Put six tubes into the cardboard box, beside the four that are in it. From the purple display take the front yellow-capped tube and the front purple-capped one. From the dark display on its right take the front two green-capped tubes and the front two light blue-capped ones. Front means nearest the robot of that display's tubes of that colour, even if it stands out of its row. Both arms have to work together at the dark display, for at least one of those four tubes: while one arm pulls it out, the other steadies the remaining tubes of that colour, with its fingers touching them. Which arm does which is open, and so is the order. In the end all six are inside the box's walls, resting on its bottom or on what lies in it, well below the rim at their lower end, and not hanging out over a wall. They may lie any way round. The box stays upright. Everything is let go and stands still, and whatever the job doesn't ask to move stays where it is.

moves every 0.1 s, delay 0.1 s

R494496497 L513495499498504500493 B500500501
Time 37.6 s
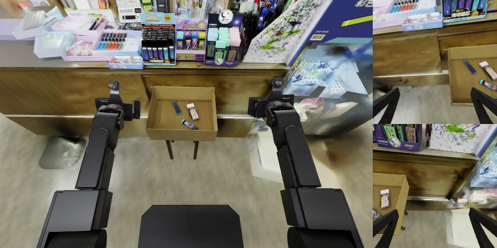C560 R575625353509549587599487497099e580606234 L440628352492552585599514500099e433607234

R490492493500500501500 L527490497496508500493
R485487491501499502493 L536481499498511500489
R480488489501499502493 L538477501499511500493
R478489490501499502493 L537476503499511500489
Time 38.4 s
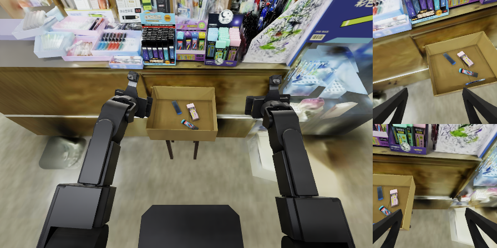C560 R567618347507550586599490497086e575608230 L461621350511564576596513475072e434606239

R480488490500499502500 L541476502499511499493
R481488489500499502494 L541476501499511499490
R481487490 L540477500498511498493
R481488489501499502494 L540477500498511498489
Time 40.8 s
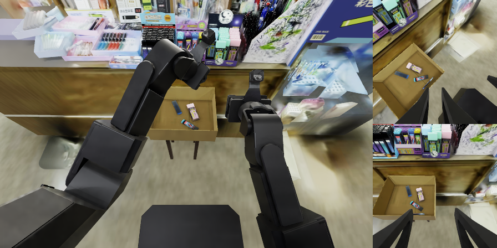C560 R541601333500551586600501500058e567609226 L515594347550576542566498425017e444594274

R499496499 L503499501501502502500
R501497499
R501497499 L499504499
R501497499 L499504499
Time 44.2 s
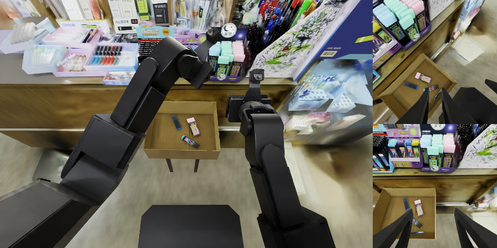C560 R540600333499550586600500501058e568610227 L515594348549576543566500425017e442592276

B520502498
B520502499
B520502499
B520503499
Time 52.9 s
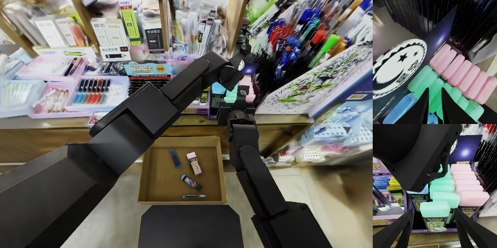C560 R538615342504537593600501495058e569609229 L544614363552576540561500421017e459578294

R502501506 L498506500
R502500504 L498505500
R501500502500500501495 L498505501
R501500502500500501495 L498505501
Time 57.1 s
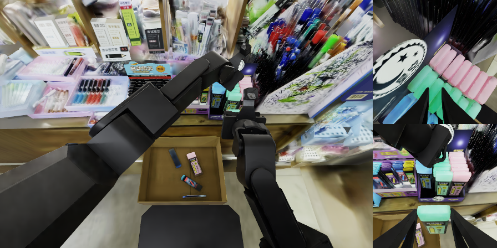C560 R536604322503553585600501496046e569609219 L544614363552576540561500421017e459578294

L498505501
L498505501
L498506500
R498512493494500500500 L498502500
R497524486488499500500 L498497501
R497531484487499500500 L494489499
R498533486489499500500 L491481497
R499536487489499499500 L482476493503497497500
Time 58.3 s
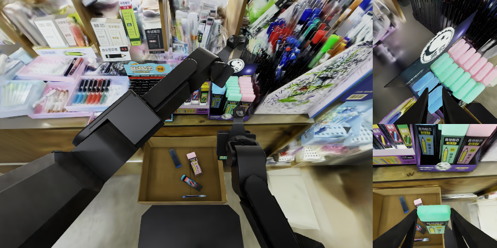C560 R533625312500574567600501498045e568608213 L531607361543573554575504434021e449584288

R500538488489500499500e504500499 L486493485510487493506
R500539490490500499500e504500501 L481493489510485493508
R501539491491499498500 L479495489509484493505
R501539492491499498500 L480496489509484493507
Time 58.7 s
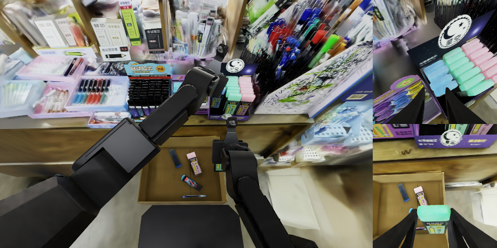C560 R531638307499582557600503499046e568608213 L523607357534561571588506453030e447593277

R502539493491499498500 L480495489509485493505
R501539494491499498500 L482495490508484493507
R501539497492500498500 L483496491508483493505
R498537500493500498500 L489498493507484494505
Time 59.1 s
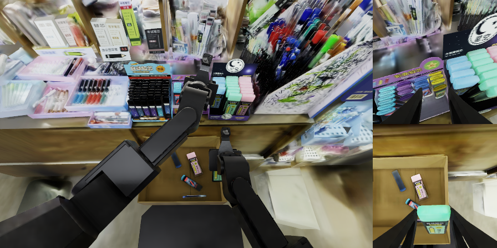C560 R530652303498588548600502500045e567608214 L513608355517550585597505478037e449599267

R497536502493500498500 L492499494506484495500
R500523502495500499500 L497499497504490496500
R502521502496500499500 L497505499501491498500e510501499
R502522503497501499500e503501513 L492506501502488498500e511500501
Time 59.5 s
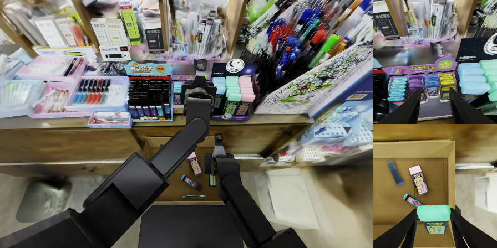C560 R527662303498591542600502502045e565609217 L508608354502543590600501498039e454602262

R503524503496501498500e502501515 L498505501503491500500
R504515503497499497500 L504501499501495499500
R504513502497499498500 L504500501501495499500
R503513502 L499500502502494499500
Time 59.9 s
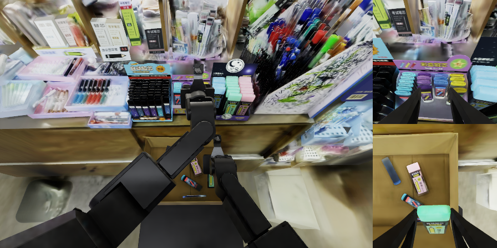C560 R527668303498593538600502500045e565609219 L506610355492540591600502508039e457602262

R503513503 L501502502501495499500e506497507
R502511502498500499500 L499500502501494499500e503496509
R501510503e503500512 L502499503502497500500
R501509505498500499500e503500513 L499495505503496500500
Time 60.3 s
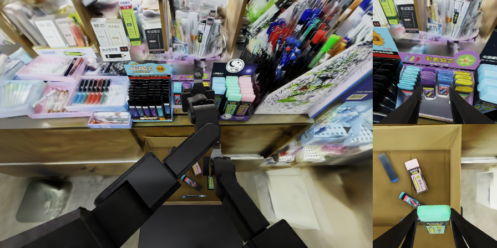C560 R526672302498593536600502499046e565609221 L505612354485539591599502515039e460601263

R503509505 L501497503501496499500
R506509503 L504496503502497498500e505495510
R507507502 L503493504502498498500e501496510
R506504503 L504491505
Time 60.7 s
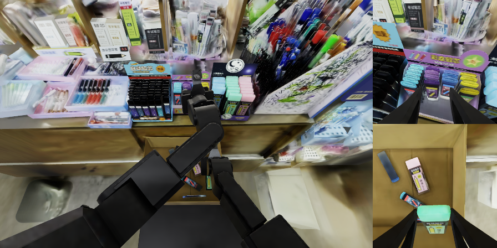C560 R526674302499594535600501501046e565609223 L505613354481539590598500520039e461601264

R505503504 L500493503
R505502504 L500495502
R505502504 L500495503
R505501503 L500495502
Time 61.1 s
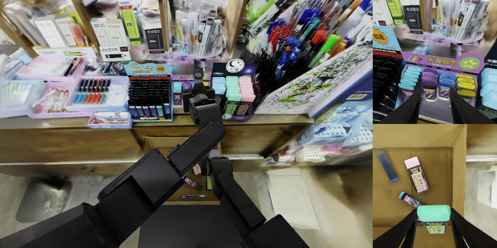C560 R526674303499594535600501501046e565609223 L505613355481539590598501520039e461600265

R504502502 L500495502
R503502500 L500496502
R502501501 L500497501
hold
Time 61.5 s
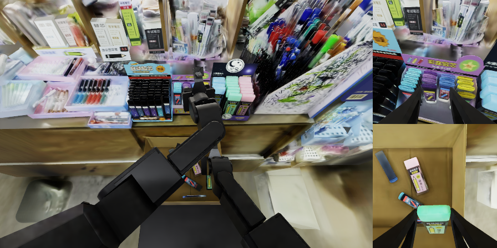C560 R526674303499594535600501501046e565609223 L505612355481538590598501520039e461600265

hold
hold
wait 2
R501512503498500500500 L500503500
R501524507496500500500 L500505501
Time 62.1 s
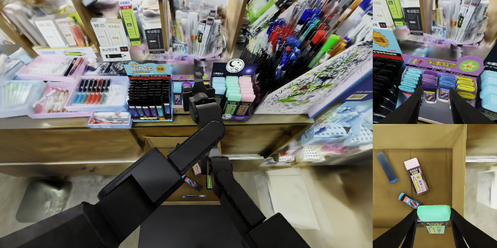C560 R526676304498594534600501501046e565609226 L505612355481538591598501520039e461600265

R503532509495500499500 L500510500
R502532509494501500500 L498514500
R498532506494501500500 L498519499e496499503
R498530505495501500500 L499521498e496499504
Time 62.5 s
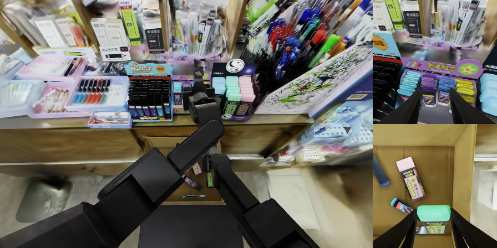C560 R528687309499595530600500502045e563609234 L505614356482538591598498521039e461600266

R498521501495501500500 L500512500499502503500
R499518499496501500500 L496510502
R496517500e497498516 L494510502
R496516499e496497517 L496511501
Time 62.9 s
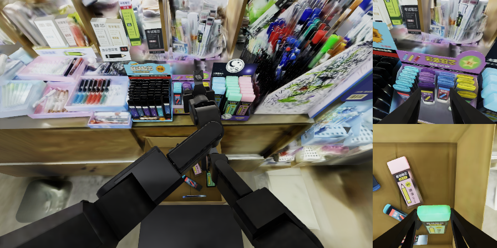C560 R528695310499597526600502499045e561608241 L506615356482537591598500519039e460600267

R498510500 L496510501
R498509497 L496509501e495496508
R496509496 L496508502e494495510
R494509497 L495503504
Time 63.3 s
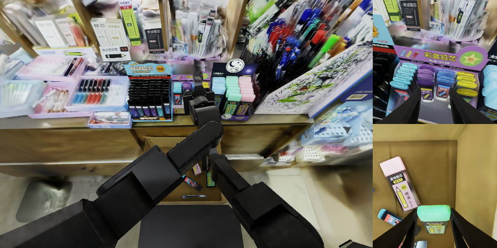C560 R529699310500597526600500500045e561608245 L506616357483537591598499519039e460599268

R492507499 L494507502
R492504498498500501514 L495509501
R493503496498500501513 L493508501
R493501497499500501509 L491508502
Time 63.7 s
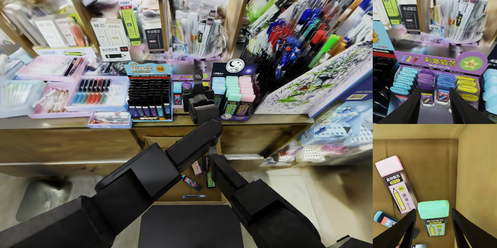C560 R529700311500597525600500500057e560607246 L506616357483537591598499519039e459598269

R495501497 L490507502
R495500498e501499504 L493506501e493497506
R495500498e501499504 L495505501e495497506
R499499502 L497501501
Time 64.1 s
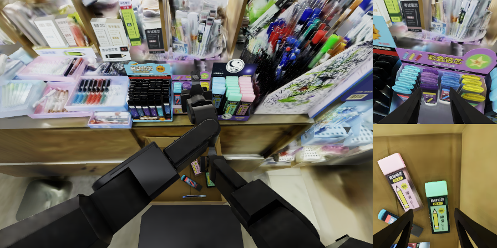C560 R526701309499597524600502500057e560607247 L504617358483538591598500519039e458598270

R501499502 L497504500
R502500501 L498505499
L497504499
L498504499
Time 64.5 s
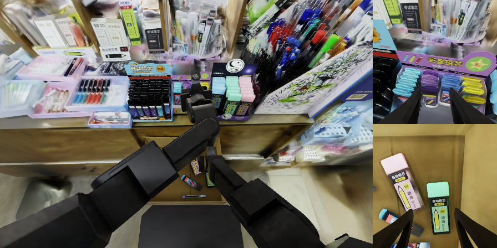C560 R527700310499597524600501500057e560607247 L504617358483538591598500519039e457598271

L498503499
L499503499
L500503499
L499503499
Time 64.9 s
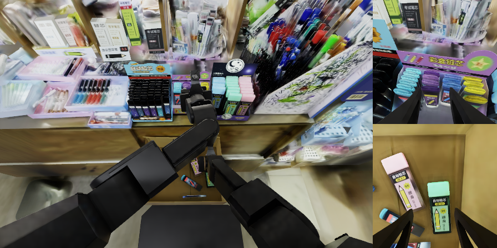C560 R526700310499597524600501500057e560607247 L503617358482538591598501519039e457598271

L500502499
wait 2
L499501500
L498501499
L498501502
L499499506
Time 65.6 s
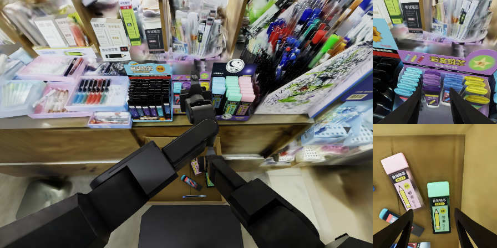C560 R527701310499597524600501500057e560607247 L503618358482538591598501519039e457598271

L499500505
L500499505
L500497506
L498496506e497495509
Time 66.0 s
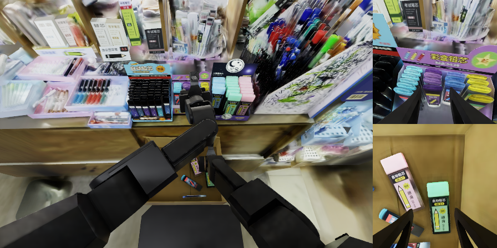C560 R527701310499597524600501500057e560607247 L503619358482539591598502519039e456597271

L497494505e495495509
L497491505
L499494503
L502494502
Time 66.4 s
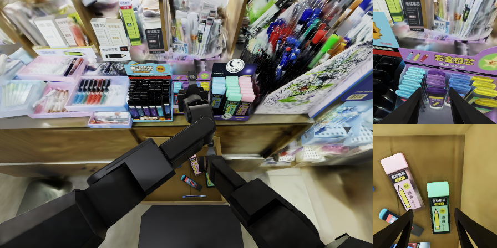C560 R527701310499597524600501500057e560607247 L501620359481539590598502520039e455596272

L503494502
L503494502
L503494502
L503494502
L502495502
L502496501
L501498500
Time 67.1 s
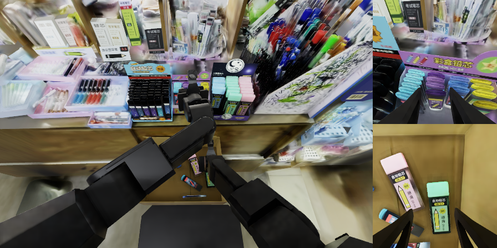C560 R527701310499597524600501500057e560607247 L501618360482538591598501519039e455596273

hold
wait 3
R500491497 L501500500500500500495
R500482495 L501500500500500500495
R498475494 L500500500500500500491
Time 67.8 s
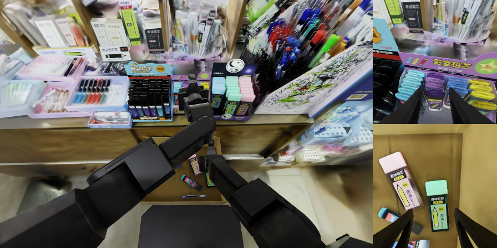C560 R528697310500597523600500499057e561607245 L502618360482538591598501519035e455596273

R496476492 L500501500500500500491
R496475493 L500501500500500500491
R497474495503499501500 L500501500500500500491
R499474496504499501500 L500497500500499500495
